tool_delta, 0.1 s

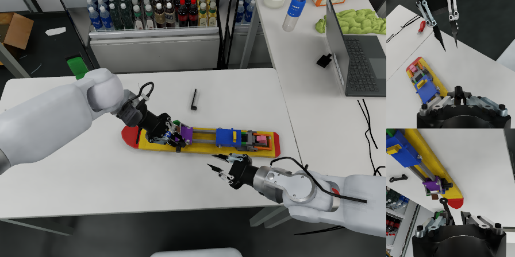R 55 701 264, -66 56 50, -48 19 -86, 27. L -34 716 327, 62 78 -11, -61 38 -69, 15. Camera 896, 0 88 47, 100 0 0

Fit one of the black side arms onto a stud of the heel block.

R500500500500500500499 L516499512500510488485
